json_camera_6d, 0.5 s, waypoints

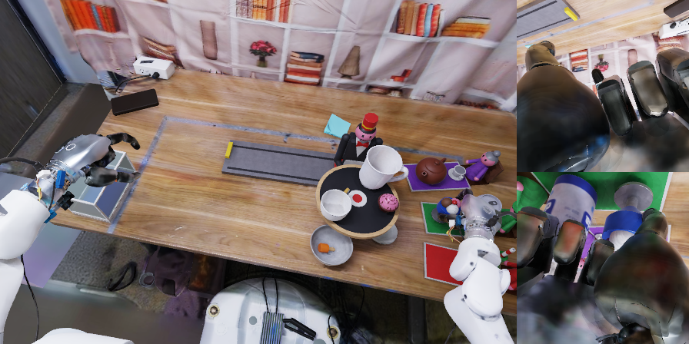R 534 105 899, -14 -5 99, -79 61 -8, 56, tips 39 -135 242, 39 -205 241, 36 -145 142, 59 -145 137, 72 -151 118. L -289 -22 747, 46 20 87, -16 -94 30, 58, tips -50 140 227, -49 210 224, -21 160 127, 2 159 126, 18 171 111. Camera 884, 0 -55 -84
{"right": {"position": [0.534, 0.105, 0.899], "rotation": [0.596, 0.793, 0.129, -0.791, 0.607, -0.079], "gripper": 0.056, "thumb": [0.039, -0.135, 0.242], "index": [0.039, -0.205, 0.241], "middle": [0.036, -0.145, 0.142], "ring": [0.059, -0.145, 0.137], "little": [0.072, -0.151, 0.118]}, "left": {"position": [-0.289, -0.022, 0.747], "rotation": [-0.876, 0.273, 0.398, -0.159, -0.942, 0.297], "gripper": 0.058, "thumb": [-0.050, 0.140, 0.227], "index": [-0.049, 0.210, 0.224], "middle": [-0.021, 0.160, 0.127], "ring": [0.002, 0.159, 0.126], "little": [0.018, 0.171, 0.111]}}

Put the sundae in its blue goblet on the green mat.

{"right": {"position": [0.532, 0.113, 0.910], "rotation": [0.594, 0.794, 0.131, -0.792, 0.605, -0.079], "gripper": 0.012, "thumb": [0.039, -0.135, 0.242], "index": [0.039, -0.205, 0.241], "middle": [0.036, -0.145, 0.142], "ring": [0.059, -0.145, 0.137], "little": [0.072, -0.151, 0.118]}, "left": {"position": [-0.289, -0.023, 0.747], "rotation": [-0.876, 0.275, 0.396, -0.161, -0.941, 0.297], "gripper": 0.060, "thumb": [-0.050, 0.140, 0.227], "index": [-0.049, 0.209, 0.224], "middle": [-0.021, 0.160, 0.127], "ring": [0.002, 0.159, 0.126], "little": [0.018, 0.171, 0.111]}}
